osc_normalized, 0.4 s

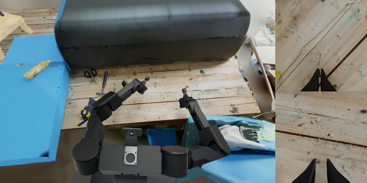R 517 -343 133, 62 20 -76, 31 -95 0, 17. L 607 -39 113, 27 -24 -93, -65 -76 1, 3. Camera -168 -41 1265, 55 3 -83, 5 -100 0

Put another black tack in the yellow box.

[0.000, 0.000, 0.000, 0.000, 0.000, 0.000, 0.64, 0.157, 0.349, 0.281, 0.007, 0.005, 0.027, 1.00]
